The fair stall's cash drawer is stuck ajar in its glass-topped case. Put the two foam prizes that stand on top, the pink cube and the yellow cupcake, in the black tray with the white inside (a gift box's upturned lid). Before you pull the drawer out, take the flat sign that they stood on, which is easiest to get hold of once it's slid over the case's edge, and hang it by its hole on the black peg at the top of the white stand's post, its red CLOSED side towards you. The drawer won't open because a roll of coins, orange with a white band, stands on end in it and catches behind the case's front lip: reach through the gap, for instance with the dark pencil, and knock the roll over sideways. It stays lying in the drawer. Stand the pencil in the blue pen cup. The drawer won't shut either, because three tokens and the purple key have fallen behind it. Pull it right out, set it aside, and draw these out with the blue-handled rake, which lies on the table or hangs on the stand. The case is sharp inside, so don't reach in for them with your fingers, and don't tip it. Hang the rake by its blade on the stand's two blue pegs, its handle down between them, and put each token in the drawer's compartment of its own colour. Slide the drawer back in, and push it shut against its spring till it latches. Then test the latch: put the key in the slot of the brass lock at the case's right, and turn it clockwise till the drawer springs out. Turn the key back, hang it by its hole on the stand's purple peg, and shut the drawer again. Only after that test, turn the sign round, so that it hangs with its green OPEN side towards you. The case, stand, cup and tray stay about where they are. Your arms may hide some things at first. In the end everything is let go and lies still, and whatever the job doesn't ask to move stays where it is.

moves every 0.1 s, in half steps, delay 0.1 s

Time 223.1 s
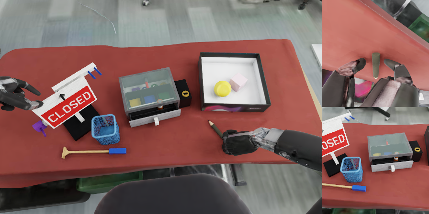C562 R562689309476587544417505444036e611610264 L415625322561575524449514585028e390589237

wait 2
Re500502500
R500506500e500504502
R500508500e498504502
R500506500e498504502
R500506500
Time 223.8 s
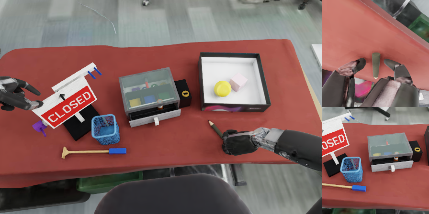C562 R562689309475587544417505444036e611611264 L415625322561575524449514585028e390589237

R500506500
R500506500
R500506500
R500506500
R500506500
R500506500
R500506500
R500506500
R500506500
R500506500
R500506500
R500506500
R500506500500500500465
R500506500500500500465
R500502498500500500492
R500502498500500500492
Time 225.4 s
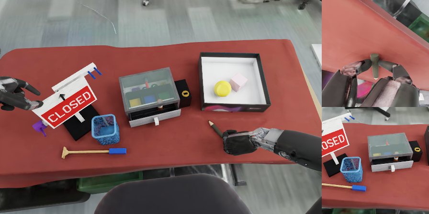C562 R562690310475586544417505444013e610611264 L415625322561575524449514585028e390589237

R500502498500500500492
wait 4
R496500501498502500492e500500502
R489494506496506501492e497500508
R476484514493510503492e492500515
R464474523489514504492e489500521
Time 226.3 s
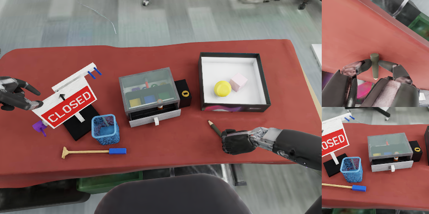C562 R560689310476587542415503447013e610611265 L415625322561575524449514585028e390589237

R453466527485514508492e484498526
R445458528483514507492e481496530
R442452523481514507492e479492533
R437446517478510509492e477488533
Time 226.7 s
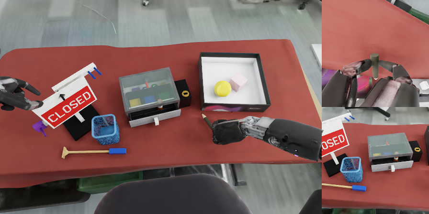C562 R550682315476591533410492457013e606611270 L415625322561575524449514585028e390589237

R436444510476506509492e475486533
R437442504477502507492e475486533
R443442501479500505492e475484529
R448446498481498505492e478484525
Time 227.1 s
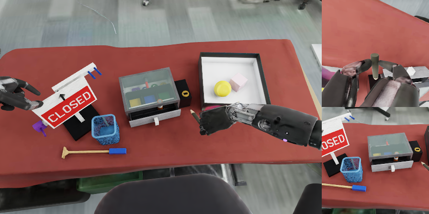C562 R537671315473595516409480464013e601608277 L415625322561575524449514585028e390589237

R458454496483496505492e481484519
R468464495487496504492e486488514
R482478497e493492507
R492488501e498496502
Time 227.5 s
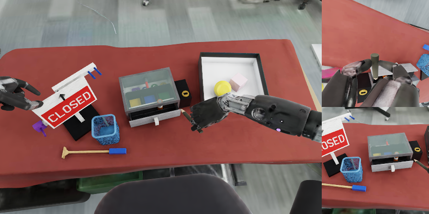C562 R529663314470595505410473464013e598606281 L415625322561575524449514585028e390589237

R498494500
hold
R498496502
R498496502
R500496502
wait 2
R493498503498502500492e495502503
R482500509494508497492e486504512
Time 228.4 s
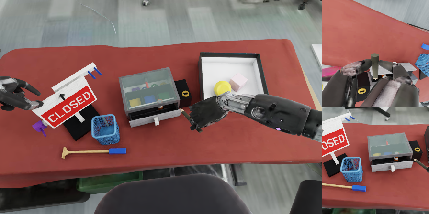C562 R529662314470595504410473465013e597605281 L415625322561575524449514585029e390589237

R469500517493514495492e472508522
R458498520489518492492e463508529
R451498517483518489492e454510533
R450496512482516487492e450510533
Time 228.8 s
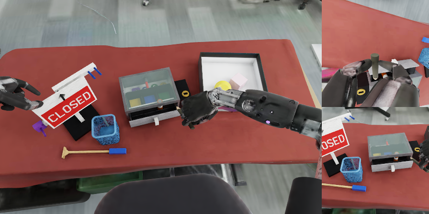C562 R522661317475597500406475477013e591607286 L415625322561575524449514585029e390589237

R454496507484512487492e455508528
R463496502485510490492e462504521
R476496500491506493492e476502512
R492500501e491502505
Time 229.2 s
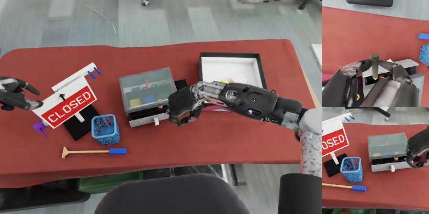C562 R513661318483598490403481487013e583608291 L415625322561575524449514585029e390589237

hold
hold
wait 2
R499506508e493504503
R492516527e480512509
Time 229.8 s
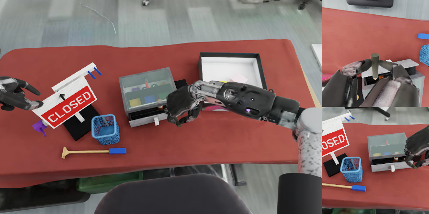C562 R513661318484598489402482488013e581609292 L415625322561575524449514585029e390589237

R487528543e465520515
R486534549e459522516
R492534541e462520512
R496524526e475514506
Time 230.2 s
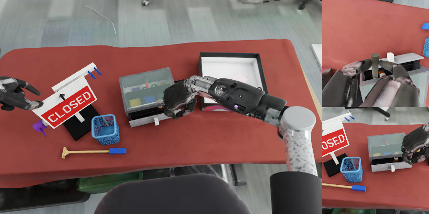C562 R510666327483598490402482488013e575612294 L415625322561575524449514585029e390589237

R498510510e490506502
hold
hold
hold
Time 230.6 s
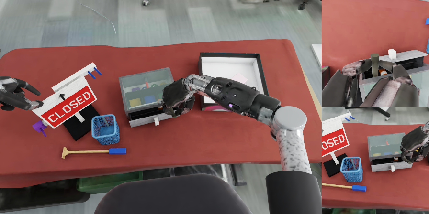C562 R510668329483598490402482488013e572614295 L415625322561575524449514585029e390589237

hold
R484502496e491502503
R453502487e472504508
R448500486e469504507
R473498492e483502503
R494498501
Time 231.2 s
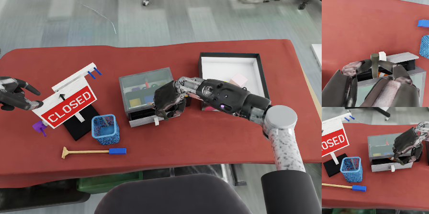C562 R503669327484598489402482488013e568614296 L415625322561575524449514585029e390589237

hold
hold
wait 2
R501494494e506496499
R505484481e521490495
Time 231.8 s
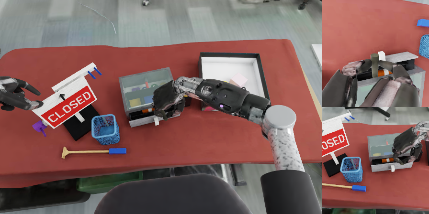C562 R502668327484598489402482488013e568614296 L415625322561575524449514585029e390589237

R510470463e538482492
R512464451e544476489
R512468451e540478488
R509478465e528484492
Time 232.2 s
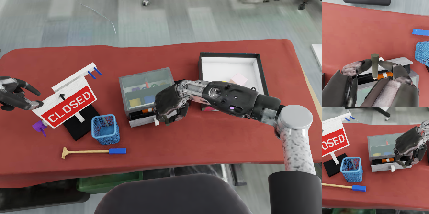C562 R504662319484598489402482488013e574611295 L415625322561575524449514585029e390589237

R504490484e511492496
hold
hold
hold
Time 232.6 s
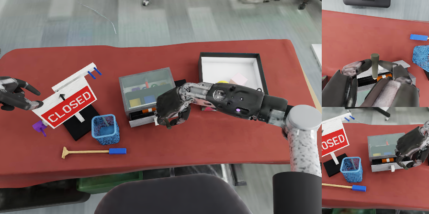C562 R505660316483598489402482488013e577609294 L415625322561575524449514585029e390589237

hold
R492500499497502504492e498502500
R471492491490510515492e494508501
R442482485482520528492e488516502
R420470482472528536492e481524505
R406460481463536543492e477530505
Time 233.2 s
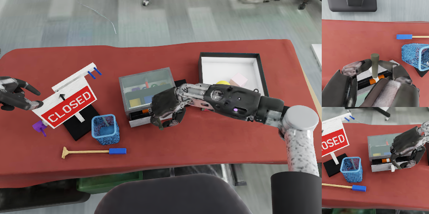C562 R496657314468593482405468501013e575611294 L415625322561575524449514585029e390589237

R401450487457544546492e473536504
R402444495449550545492e471540502
R408442504443552542492e468542499
R421448514440552537492e468542497
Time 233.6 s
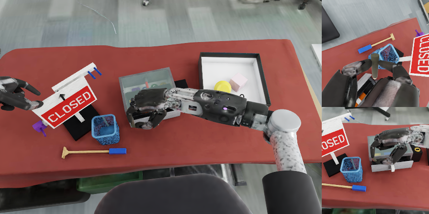C562 R475646312432568471428448547013e570619295 L415625322561575524449514585029e390589237

R434458520439552529492e468542495
R448472522438548521492e471540493
R460482522441540515492e473538492
R469494519446534508492e475534492
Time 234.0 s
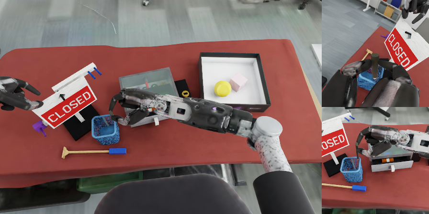C562 R462638316411540476463470588013e563627294 L415625322561575524449514585029e390589237

R478500513455526505492e479526493
R485504508467518503492e485520494
R491504507482510499492e491512495
R497502504492504501492e496506497
